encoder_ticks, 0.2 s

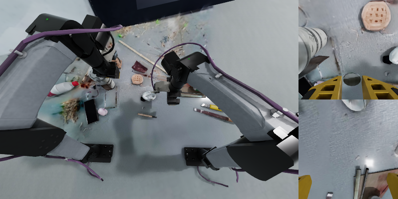R joints 29 114 98 -74 0 -60, 333 -123 115, 1 1 -100, 100 -1 1, 93. L joints -19 116 119 -84 -2 -15, 394 184 195, 16 -1 -99, -7 -100 0, 21. Camera 160 -15 571, 28 3 -96, 3 -100 -2
2380,3349,3167,1210,2047,1364,93,1835,3371,3402,1092,2021,1880,21

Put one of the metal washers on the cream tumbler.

2428,3407,3253,1164,2045,1412,93,1892,3343,3458,1069,2030,1934,18
